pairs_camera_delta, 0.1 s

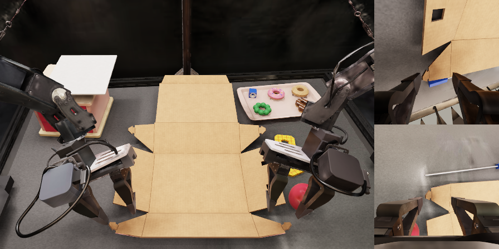R 168 144 521, -29 92 27, -96 -28 -10, 46. L -120 154 529, 39 88 27, 92 -38 -12, 46. Camera 530, 0 -73 -69

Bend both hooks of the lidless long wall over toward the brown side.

R: position x=+8 y=+11 z=+7 rotation rx=-0.1 ry=-0.1 rz=+4.5 grip=+1 | L: position x=-6 y=+9 z=+0 rotation rx=-0.3 ry=-0.6 rz=+1.4 grip=-1
